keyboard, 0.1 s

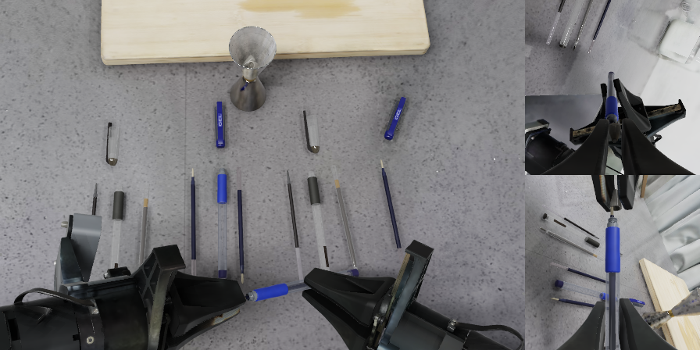R 85 611 90, -82 29 50, 16 -72 68, 9. L 2 575 75, 88 41 24, 28 -86 43, 7. Camera 718, 5 95 30, 100 -6 0

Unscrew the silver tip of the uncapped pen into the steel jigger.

R> w1 x9 L> a2 r1 w6 i2 e1 j2 x7
